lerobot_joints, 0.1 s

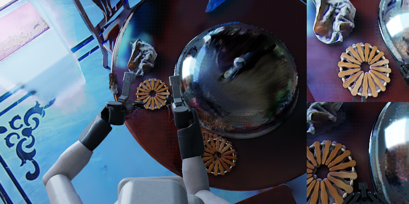R joints 15 -10 -7 -83 -3 58 -8, 561 -99 38, 64 5 -77, 7 -100 0, 0. L joints -38 29 50 -89 -90 50 40, 518 66 77, 44 -33 -84, -30 -93 20, 11. Camera 78 7 1272, 35 -1 -94, -4 -100 -1
{"right_j1.pos": 14.9, "right_j2.pos": -10.2, "right_j3.pos": -6.9, "right_j4.pos": -82.6, "right_j5.pos": -2.7, "right_j6.pos": 57.7, "right_j7.pos": -7.9, "right_grip.pos": 0, "left_j1.pos": -37.6, "left_j2.pos": 29.0, "left_j3.pos": 50.4, "left_j4.pos": -89.3, "left_j5.pos": -90.1, "left_j6.pos": 50.5, "left_j7.pos": 39.8, "left_grip.pos": 15}

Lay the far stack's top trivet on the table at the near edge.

{"right_j1.pos": 16.3, "right_j2.pos": -10.9, "right_j3.pos": -11.9, "right_j4.pos": -79.0, "right_j5.pos": 17.2, "right_j6.pos": 52.3, "right_j7.pos": -34.0, "right_grip.pos": 0, "left_j1.pos": -42.0, "left_j2.pos": 26.6, "left_j3.pos": 55.1, "left_j4.pos": -78.9, "left_j5.pos": -78.2, "left_j6.pos": 45.4, "left_j7.pos": 31.2, "left_grip.pos": 3}
